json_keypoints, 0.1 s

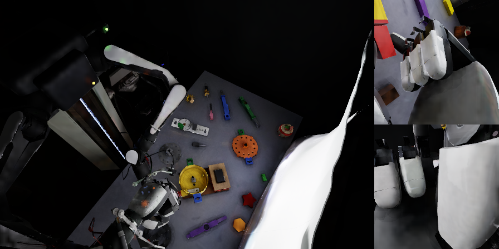R 463 -118 291, 36 28 -89, 17 -96 -23, 43, tips 9 104 79, 8 36 85, 20 74 15, 38 74 5, 55 71 -2. L 421 -51 60, 37 34 -87, 71 -70 2, 16, tips 24 -91 73, 22 -47 75, 18 -72 14, 37 -71 3, 52 -70 -7. Camera 555 -161 951, -28 41 -87, 83 56 0
{"right": {"points": [419.7, -150.8, 397.3, 457.8, -87.6, 297.6, 468.7, -147.7, 283.5], "thumb": [8.6, 103.5, 78.6], "index": [8.3, 36.0, 84.7], "middle": [19.6, 74.5, 14.5], "ring": [37.8, 73.5, 5.3], "little": [55.3, 70.6, -2.3]}, "left": {"points": [377.6, -91.7, 163.5, 434.3, -63.2, 60.1, 408.6, -38.0, 59.2], "thumb": [23.7, -90.6, 73.1], "index": [22.3, -47.3, 74.6], "middle": [18.4, -72.5, 13.9], "ring": [36.7, -71.5, 2.5], "little": [51.7, -70.2, -6.5]}}

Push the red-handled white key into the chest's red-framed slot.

{"right": {"points": [419.6, -150.7, 397.3, 457.2, -84.3, 298.4, 469.2, -150.9, 282.7], "thumb": [8.7, 102.8, 78.5], "index": [8.4, 36.6, 84.5]}, "left": {"points": [377.5, -93.0, 162.8, 440.7, -72.5, 58.7, 399.8, -32.2, 57.7], "thumb": [23.8, -90.7, 73.0], "index": [22.3, -47.2, 74.7]}}
